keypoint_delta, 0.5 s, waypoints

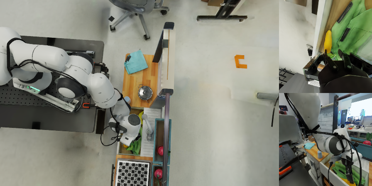R -69 1356 -41, -13 92 -37, 95 22 22, 53. Camera 1318, 0 98 22, 100 0 0

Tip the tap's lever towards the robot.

R502472506505501502496499500
